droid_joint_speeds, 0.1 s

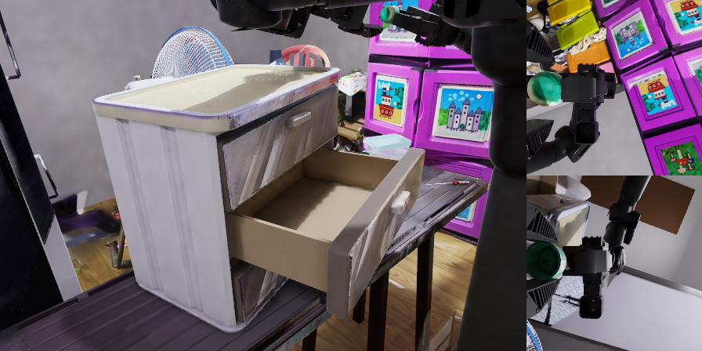R joints 75 -107 -45 -115 -61 -52 29, 359 -90 436, 8 98 17, 93 -13 34, 38. L joints 88 127 91 -112 154 37 -4, 360 -72 443, -8 -98 -16, -36 -12 93, 61. Camera -162 733 457, 72 -57 -40, -64 -77 -7

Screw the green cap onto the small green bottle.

[0.00, 0.00, 0.00, 0.00, 0.00, 0.00, 0.00, 0.71, 0.00, 0.05, 0.00, 0.00, 0.01, -0.04, 0.03, 0.37]
